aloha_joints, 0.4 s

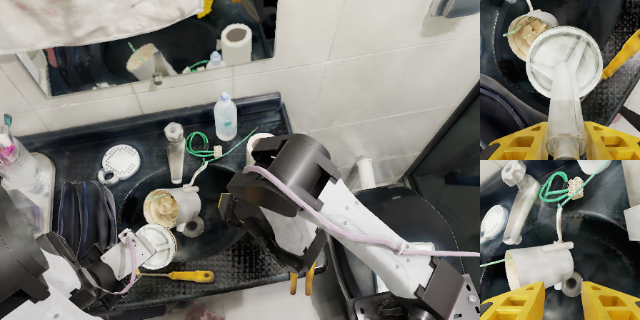R joints 45 155 39 79 18 50, 309 14 92, 75 32 -58, -1 -87 -50, 25. L joints 28 107 10 21 30 86, 196 242 156, 41 -34 -85, -84 -50 -21, 23. Camera -39 69 1027, 42 -8 -90, -20 -98 0
[0.480, 1.872, 0.170, 0.370, 0.524, 1.501, 0.25, 0.792, 2.702, 0.680, 1.373, 0.320, 0.878, 0.27]

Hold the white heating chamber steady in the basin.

[0.480, 1.862, 0.174, 0.367, 0.525, 1.501, 0.00, 0.789, 2.821, 0.857, 1.342, 0.347, 0.885, 0.26]
